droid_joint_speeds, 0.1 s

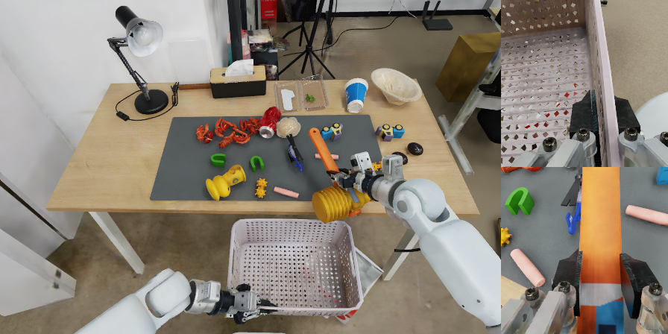R joints -70 -40 57 97 144 -41 0, 569 -215 114, 71 43 -56, 40 -90 -19, 27. L joints 50 51 -46 -138 -116 1 45, 215 -29 -17, 4 -82 -57, -99 3 -10, 3. Camera -3 -14 863, 62 5 -78, 2 -100 -5

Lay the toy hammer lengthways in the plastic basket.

[0.19, -0.11, -0.18, 0.06, -0.50, -0.03, -0.78, 1.00, 0.00, 0.00, 0.00, 0.00, 0.00, 0.00, 0.00, 1.00]
